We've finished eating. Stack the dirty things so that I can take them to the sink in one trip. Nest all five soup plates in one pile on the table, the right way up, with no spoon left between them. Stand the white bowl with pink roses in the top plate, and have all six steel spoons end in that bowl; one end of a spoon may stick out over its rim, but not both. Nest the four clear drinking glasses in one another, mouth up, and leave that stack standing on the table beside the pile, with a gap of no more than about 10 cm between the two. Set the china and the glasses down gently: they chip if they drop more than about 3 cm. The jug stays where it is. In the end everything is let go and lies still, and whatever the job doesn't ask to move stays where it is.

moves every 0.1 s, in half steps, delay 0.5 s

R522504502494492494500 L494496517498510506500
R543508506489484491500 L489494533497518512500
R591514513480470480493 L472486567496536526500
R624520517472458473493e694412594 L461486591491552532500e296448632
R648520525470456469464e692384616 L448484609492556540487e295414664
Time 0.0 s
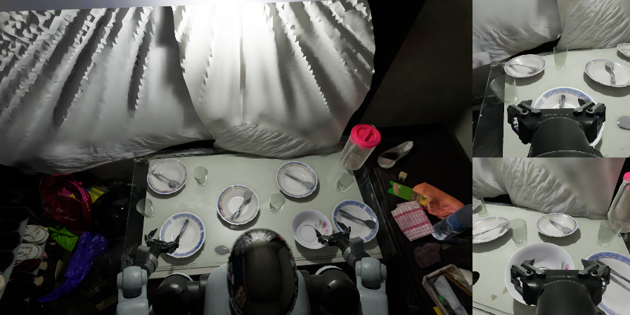C558 R591807360476558578595499530102e594765214 L423806352519559579597500477102e425758205

R647526517467454470468 L447494606491556541487
R649526518467454470460 L446498608490556539474
R649526518468456468469 L442502607490554539481
R639522519469460471476 L436504609490554539470
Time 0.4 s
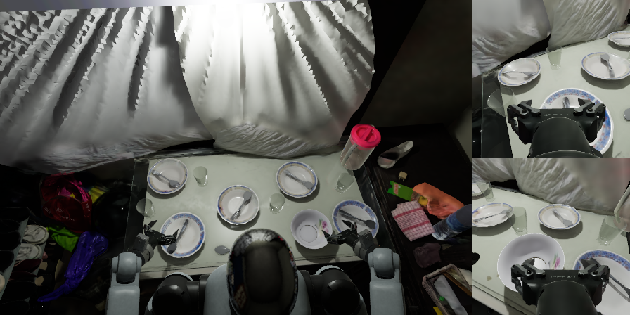C558 R602809361468568566588496547099e612760223 L421804362527564572590511457102e406755217

R628522515469462474488 L439508608489554540479
R595516510480474480500 L434516608491554541474
R563512504487486487500 L438528603489554540484
R528510497492494495500 L436542597489554540485
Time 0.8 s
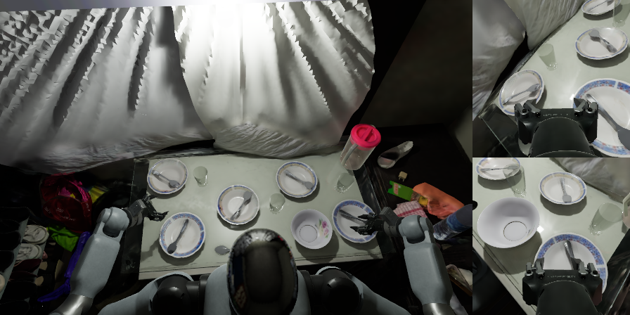C558 R629814364467587537564493576054e642738248 L413802384535577554557529423080e374734255

R510504499 L438546598491554541492
L443550590490548539495
L450550582493544533500
L461536558497530524500
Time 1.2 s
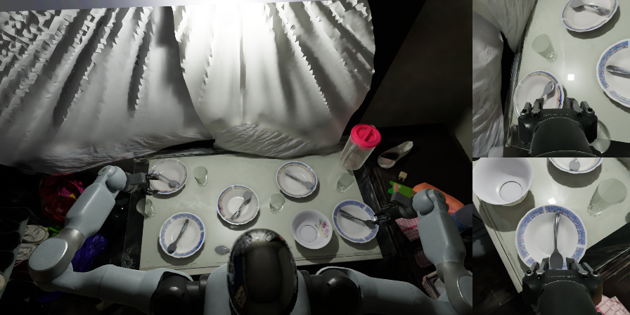C558 R651817367475596514544498590037e651723271 L405803406530589535509533406048e371705295

L472522537498516515500
L484508518500506507500
L494504506
L496502500
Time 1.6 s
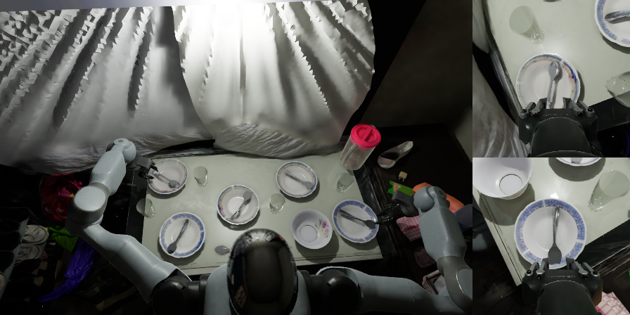C558 R653818367477597512542499591037e652721275 L396813424515597518463523410037e387699328

hold
hold
R484512507
R468524513500504500500
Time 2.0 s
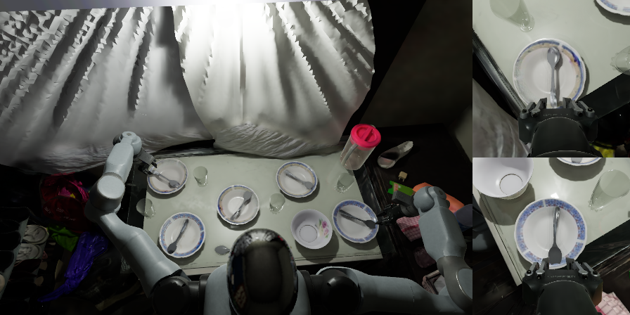C558 R653818367477597511542500591037e652721275 L392817431508598515451517415037e395702338

R441542522500506500500
R423554529500508500500
R433554519
R454550509497502498500
R479536503
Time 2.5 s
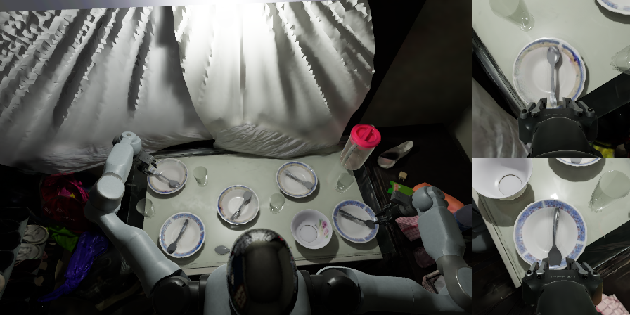C558 R651820368477597512543499590037e652721276 L392817431508598516451518415037e395702338

R488524500
R497514501500500500464
R500506500500500500464
R502502501500500500476
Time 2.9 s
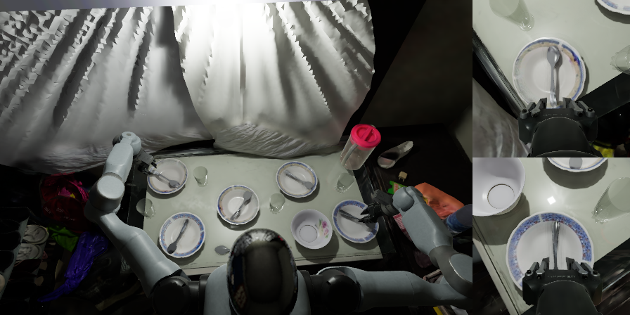C558 R639829374477596514548499588037e652717283 L392817431508598516451518415037e395702338

R502500501500500500489
R502500501500500500489
R502500501500500500489
hold
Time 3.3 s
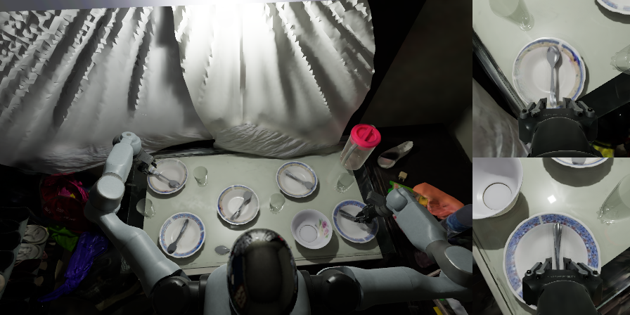C558 R636834374478597513548500588018e652715287 L392817431508598516451518415037e395703338

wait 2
R500480500
R498460499
R477422507506514509490
R458396507509526515490
R429392507516538524490
R408394508519548531490
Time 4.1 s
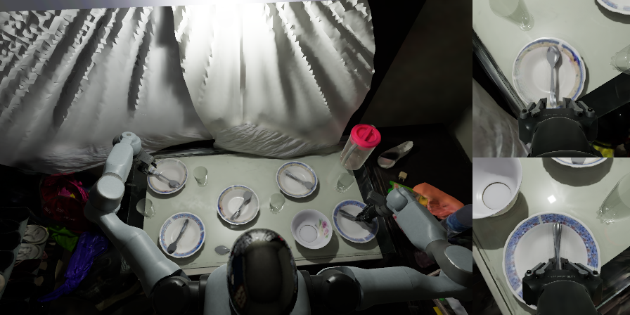C558 R637833373478597512548500588012e652716286 L392817431508598516451518414037e395703338

R385426498518550535490
R373452498519550533490
R366482484514548530490e484452428
R360500475510550530490e479482432
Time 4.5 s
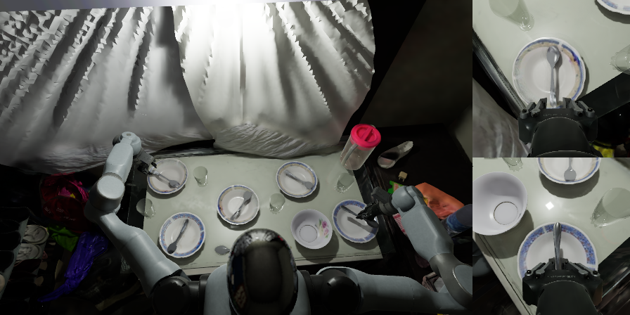C558 R632818373473595517560502580012e651721274 L392817431508598516451518414037e395703338

R359504473510546530490
R366500477510540530490
R401494488508526521490e496496488
R432496488504514512490e506482506
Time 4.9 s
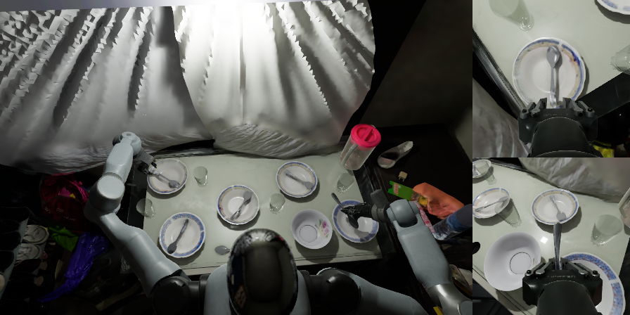C558 R609804375462582543584511553012e647728255 L392817431508598516451518414037e395703338

R471500494502506504490
R485500493
hold
hold
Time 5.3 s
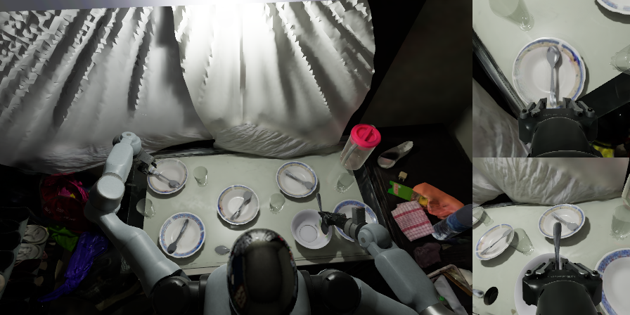C558 R587805372465572560593525525012e644728245 L392817431508598516451518414037e395703338

hold
R499514502
R499530502
R499560497
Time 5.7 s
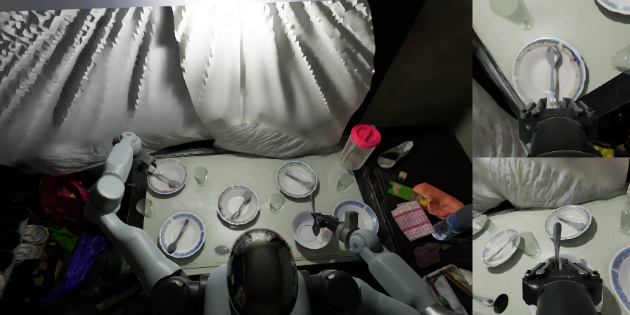C558 R579805371465569564593529520012e644726245 L392817431508598516451518414037e395703338

R499578497
R502574494
R504558498
R504534500
R503522499
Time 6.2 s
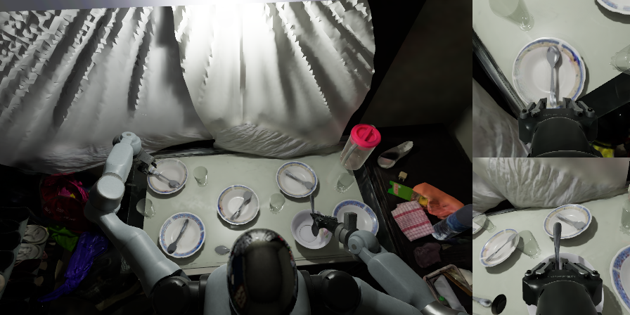C558 R579808372465568565593529520012e645725248 L392817431508598516451518414037e395703338

R501510503498500499514
R501504503498500499513
R502500504500500500510
hold
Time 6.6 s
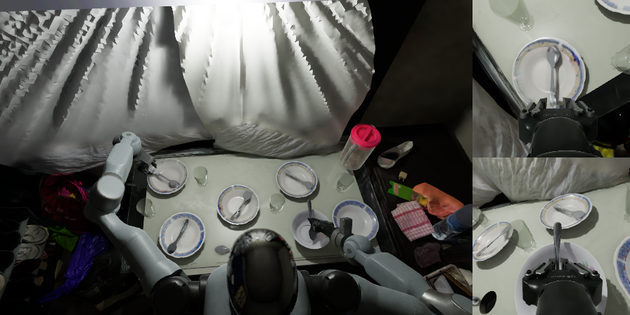C558 R579821371464568564593530520012e649723257 L392817431508598516451518414037e395703338

hold
hold
hold
hold
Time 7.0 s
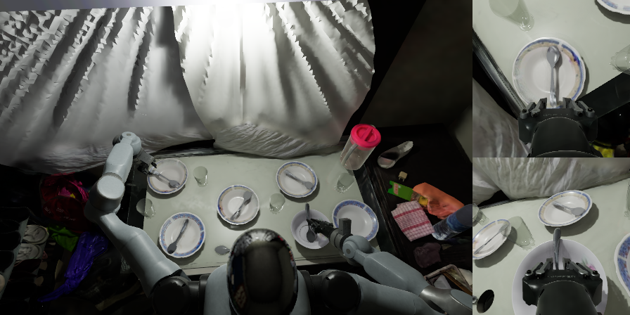C558 R579823371464569563593530520022e649723260 L392817431508598516451518414037e395703338

R506484490 L513512499
R511466479 L524524496500502500500
R522436464 L544548490498506499500
R529418454 L557562491498508499500
R565422468 L548558492
R595434484 L530546498
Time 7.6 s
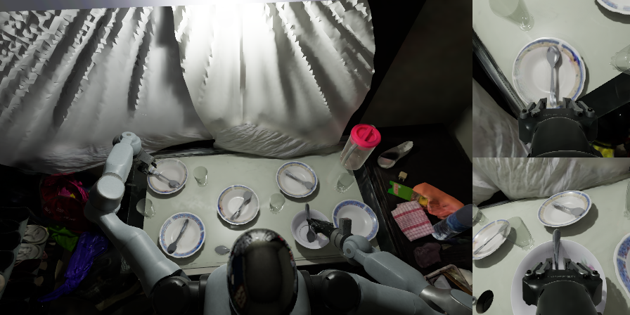C558 R579823371464569563593530520023e648723257 L392818431508598516451518414037e395703338

R632464501502504497510 L512528503500500500495
R648486508502504497510 L507518504500500500495
R645510506499504497510 L503506507502500501465
R634522504499504497505 L504502505502500501467
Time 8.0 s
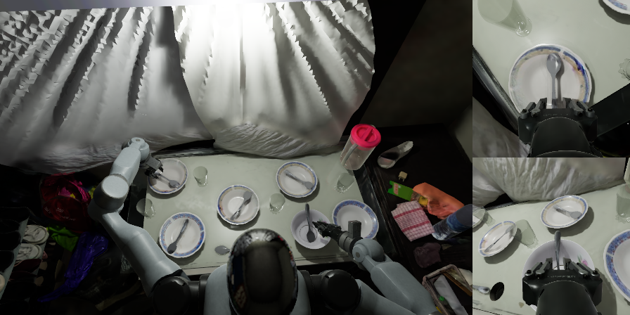C558 R584811363463569562593531521023e641723239 L400827429509598515449517416037e397706340

R595524503 L505500503500502500479
R563520502 L505498503500502500489
R526512500 L505478503500500500489
R510506499 L506458502500500500489
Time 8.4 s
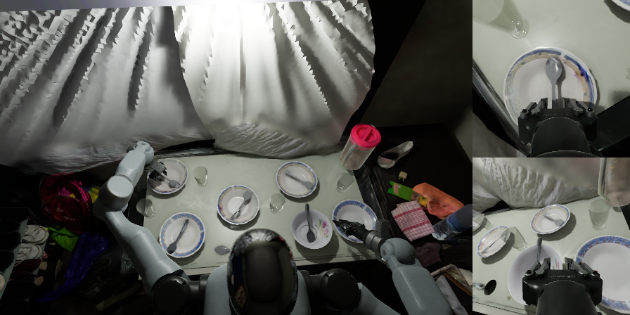C558 R607804363463568563593531521032e636721230 L402833429509599515448517416027e398709342

R499502497 L524442496501506498490
L544438487502512497490
L542454489502510497490
L527472491501506498490
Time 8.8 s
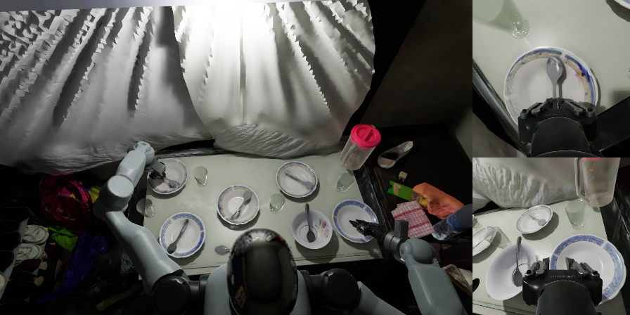C558 R624807363465568564593530520035e638721233 L402833429509599515448517416011e398708342

L511490493
L504494498
hold
hold
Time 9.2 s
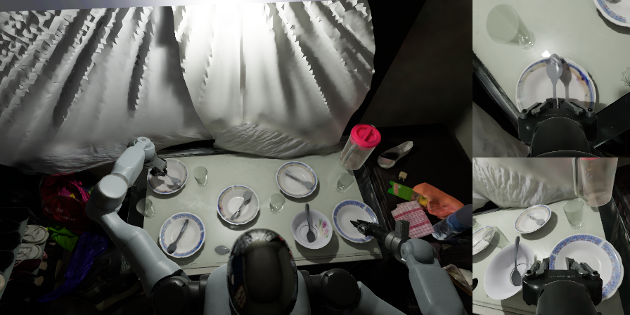C558 R624808363465568564593530520035e638721233 L407822428510598515445519419011e396702339

hold
L518490495501506498490
L538482488501512498490
L582464476503522495490
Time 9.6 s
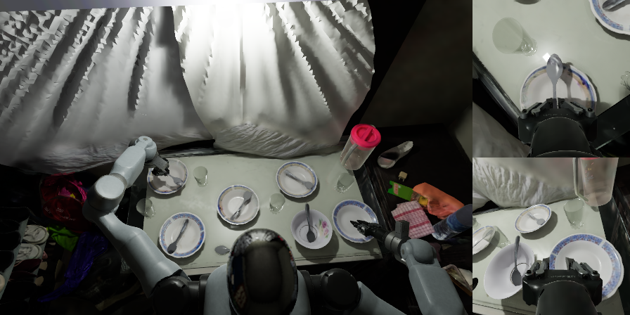C558 R624808363465568564593530520035e638721233 L410820427511598515443519420011e395699337

L614450465506528494490
L633446458505532492490
L636448453505534492490
L633454454505534492490
L635458455506534490490
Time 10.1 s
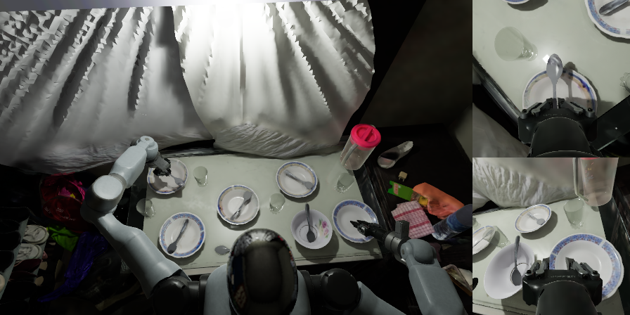C558 R624808363465568564593530520035e638721233 L415817425512598515438520424011e394697336

L636468453507534493490
L637474452507534493490
L640484451508534491490
L636492453510532492490
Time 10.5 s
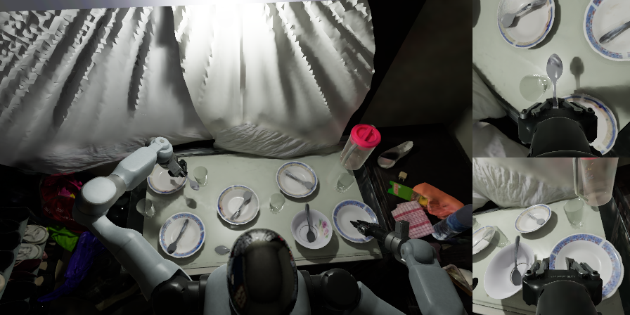C558 R624808363465568564593530520035e638721233 L439807417520597516424526440011e393690332

L639498448509532494490
L640502447509532494490
L639502448510532492490
L636502449510532492490
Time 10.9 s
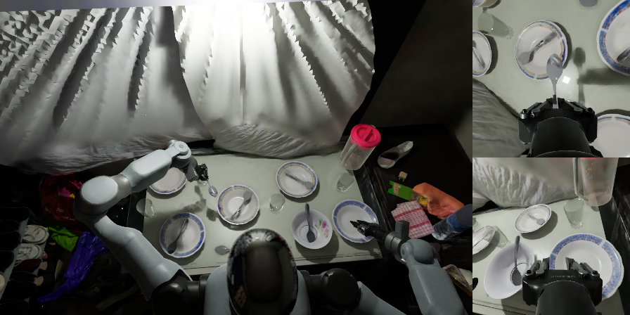C558 R624808363465568564593530520035e638721233 L465801409529594516414533460011e395687333

L635502448511532493490
L636500449511532493490
L637502447511530493490
L635502451514530492490
